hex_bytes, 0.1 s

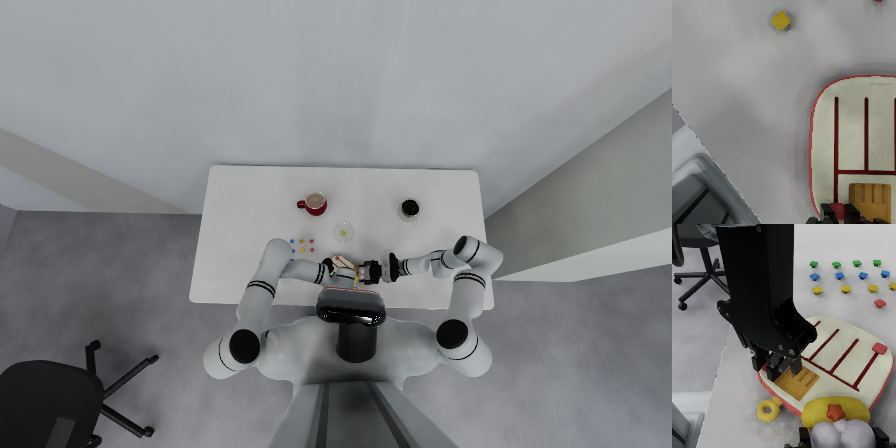R 103 1239 192, -70 71 0, 1 0 100, 53. L 26 1233 130, 3 100 0, 64 -2 77, 13. Camera 1264, 0 95 30, 100 0 0

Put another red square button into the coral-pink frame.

8008008008008008004068277FE7FF800800800FFF
